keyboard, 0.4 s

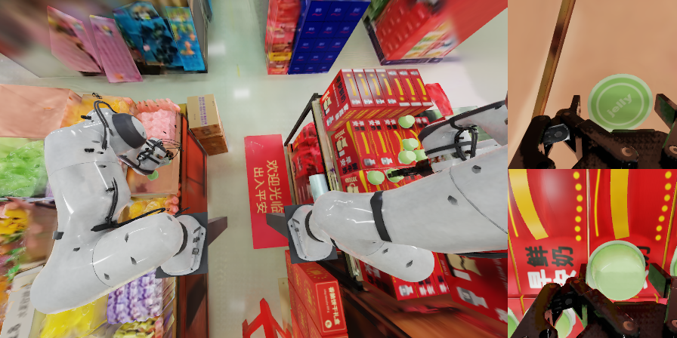R 729 685 159, 0 100 -1, -100 0 -9, 74. L -569 1054 330, 0 100 0, -90 -1 -44, 87. Camera 1094, 5 97 26, 100 -5 0

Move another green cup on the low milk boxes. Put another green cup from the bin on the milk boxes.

R> r1 x52 L> a1 x54
